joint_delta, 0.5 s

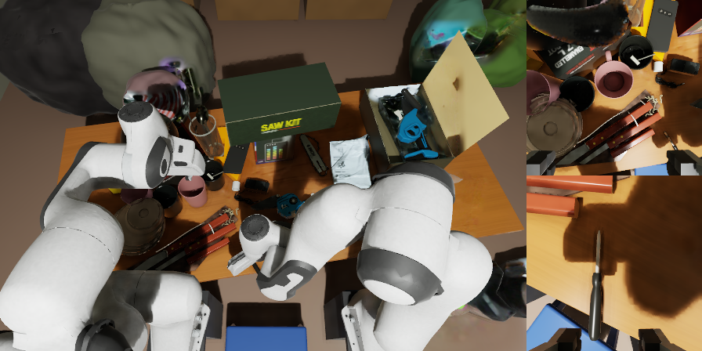R joints 57 9 7 -158 -6 166 80, 156 52 88, 0 -1 -100, 58 -81 1, 40. L joints -1 -39 -1 -160 -1 120 44, 322 293 315, -2 0 -100, 0 -100 0, 78. Camera -97 20 1119, 47 2 -88, 1 -100 -2

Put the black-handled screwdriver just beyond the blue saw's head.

R529535495511487526549502
